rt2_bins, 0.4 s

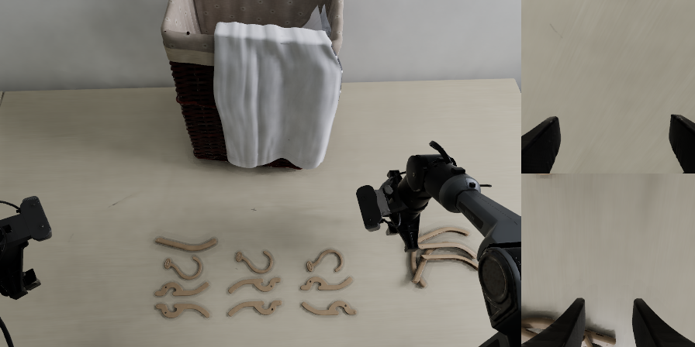R 311 -275 69, 1 2 -100, 100 6 1, 34. L 205 427 124, 2 2 -100, -84 -54 -2, 79. Camera -2 3 855, 48 -1 -88, 0 -100 1

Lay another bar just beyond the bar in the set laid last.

0 132 83 128 126 129 127 167 128 128 128 128 128 128 50
